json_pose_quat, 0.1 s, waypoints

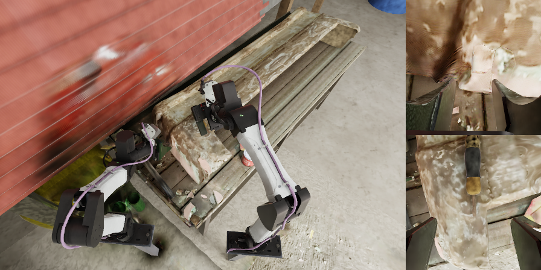R 356 -44 308, 59 40 -70, 57 -82 1, 86. L 340 139 143, 69 -66 -28, -67 -74 7, 43. Camera -126 -36 965, 54 2 -84, 7 -100 3
{"right": {"position": [0.356, -0.044, 0.308], "rotation": [0.113, -0.880, -0.275, -0.371], "gripper": 0.086}, "left": {"position": [0.340, 0.139, 0.143], "rotation": [0.242, 0.754, -0.271, 0.547], "gripper": 0.043}}

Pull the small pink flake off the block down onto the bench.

{"right": {"position": [0.357, -0.043, 0.306], "rotation": [0.112, -0.880, -0.277, -0.369], "gripper": 0.087}, "left": {"position": [0.338, 0.132, 0.145], "rotation": [0.252, 0.740, -0.290, 0.552]}}
